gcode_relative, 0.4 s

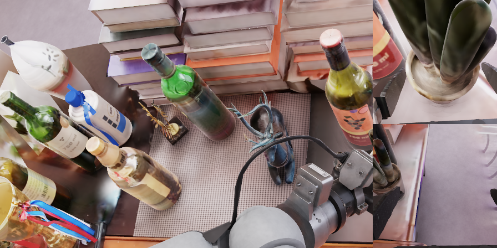R 409 -226 151, 78 9 -62, 14 -99 4, 100. L 464 -107 51, 62 -40 -67, -54 -84 0, 85. Camera 155 -212 859, 37 50 -78, 22 -87 -45

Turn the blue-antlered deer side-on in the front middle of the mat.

T2 G91 G1 X-4.2 Y3.3 Z5.8 A0.0 B0.0 C0.0 S86.3
